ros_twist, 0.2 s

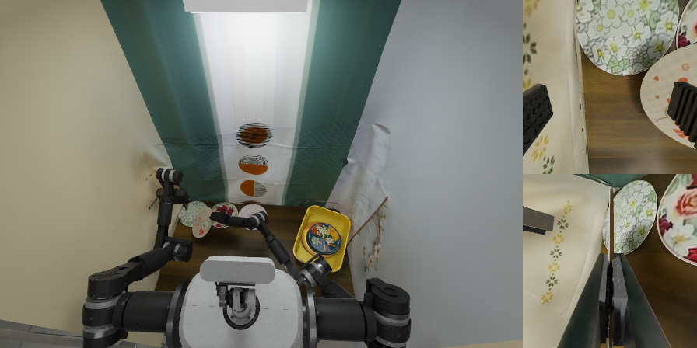R 497 232 149, 36 77 -53, 14 -61 -78, 2. L 548 427 171, 0 0 -100, 0 -100 0, 80. Camera -109 -58 1276, 63 3 -77, 4 -100 -1

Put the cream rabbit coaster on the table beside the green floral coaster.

right_twist: {linear: {x: -0.137, y: 0.183, z: -0.098}, angular: {x: 0.41, y: 0.29, z: -0.11}}
right_gripper: {position: 0.000}
left_twist: {linear: {x: 0.000, y: 0.000, z: 0.000}, angular: {x: 0.00, y: 0.00, z: 0.00}}
left_gripper: {position: 0.080}
